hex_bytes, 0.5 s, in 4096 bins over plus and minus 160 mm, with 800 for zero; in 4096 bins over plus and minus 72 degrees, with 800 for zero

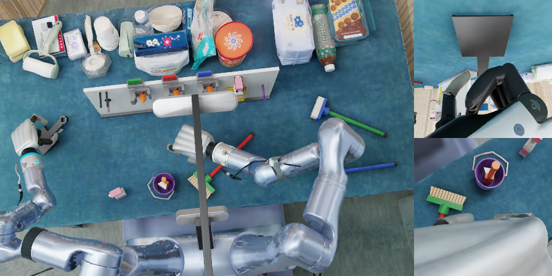R -66 1469 293, -27 92 -28, -88 -12 46, 27, tips -9 93 118, -23 122 145, -32 79 99, -43 85 79, -59 88 69. L -483 1535 391, 60 62 51, -65 0 76, 42, tips 15 90 125, 34 130 144, 27 81 76, 46 85 70, 60 86 57. Camera 1591, 0 97 23, 100 0 0

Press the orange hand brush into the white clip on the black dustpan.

9E48ACAC782CA42914AE980080080080080080080080080080080080080080080080A7F88048027FE7FDA04800800800800800800800800800800800800800800800
